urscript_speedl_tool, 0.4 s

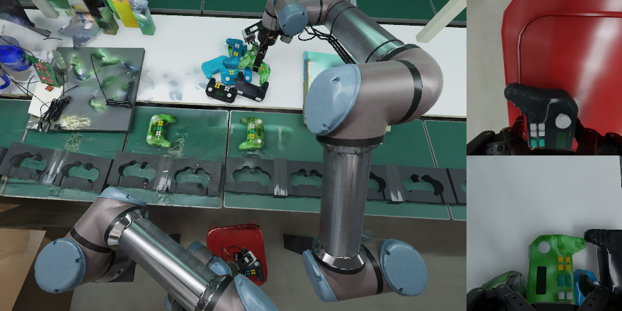R 106 696 661, -19 97 -12, -29 -17 -94, 88. L 60 1052 -181, 36 93 -11, -13 16 98, 72. Camera 757, 0 94 33, 100 0 0

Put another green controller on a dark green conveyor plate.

speedl(in_tool([0.000, 0.000, 0.000, 0.00, 0.00, 0.00]), a=5) # right
rq_move(144) # right
speedl(in_tool([0.000, 0.000, 0.000, 0.00, 0.00, 0.00]), a=5) # left
rq_move(1) # left
